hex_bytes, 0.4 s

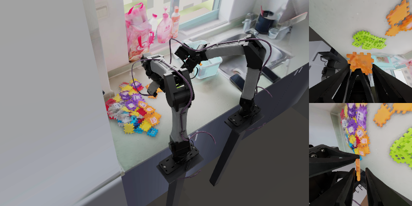R 102 925 904, -59 72 -36, 63 69 35, 23. L 85 923 901, 49 82 29, -52 1 85, 47. Camera 1093, 1 76 65, 100 -1 0

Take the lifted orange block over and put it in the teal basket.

7F97E180380A7FD7EAFFF8057F680580D80F7FFFC1
